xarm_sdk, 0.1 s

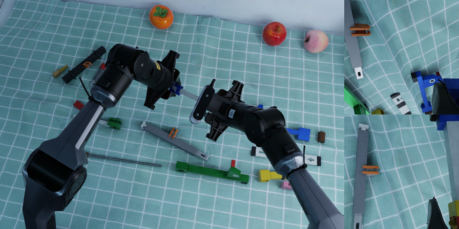R 396 -29 219, 49 43 -76, 87 -31 38, 33. L 436 68 211, 26 -37 -89, 87 -30 38, 24. Camera -5 3 1022, 41 6 -91, 15 -99 0
right.set_servo_cartesian([396.1, -29.5, 218.7, 153.3, -31.8, 85.0])
right.set_gripper_position(283)
left.set_servo_cartesian([436.1, 68.4, 210.8, 157.0, 14.2, 65.0])
left.set_gripper_position(202)

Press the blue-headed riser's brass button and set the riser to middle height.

right.set_servo_cartesian([398.0, -32.9, 217.0, 152.7, -32.8, 86.4])
right.set_gripper_position(289)
left.set_servo_cartesian([436.3, 68.4, 210.7, 157.1, 14.2, 65.0])
left.set_gripper_position(0)
